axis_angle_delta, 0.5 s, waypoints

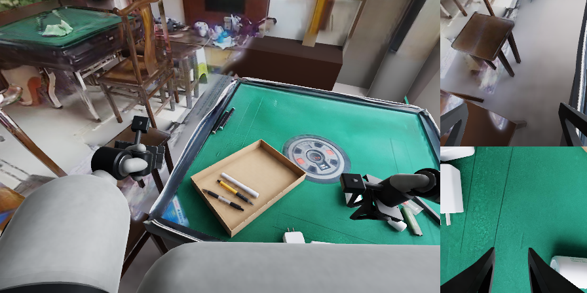R 340 -278 80, 6 35 -93, 99 -15 1, 31. L 519 311 104, 74 14 -66, 1 -98 -20, 89. Base. Camera 59 57 605, 70 2 -72, 2 -100 -1

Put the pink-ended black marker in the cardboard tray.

right position: -3.3 -8.2 -0.1; rotation: 0.00 0.01 1.00 9.0; gripper: 3.3
left position: 0.0 0.0 0.0
base: 0.0 0.0 0.0
